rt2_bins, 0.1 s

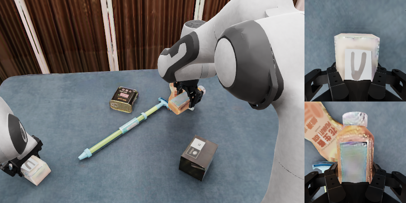R 582 -151 92, 0 0 -100, -80 -60 0, 58. L 338 400 35, 1 0 -100, -85 53 -1, 54. Camera -96 -9 814, 68 -1 -73, -2 -100 0

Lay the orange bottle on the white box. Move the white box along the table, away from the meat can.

0 129 128 128 128 128 128 203 128 128 128 128 128 128 211
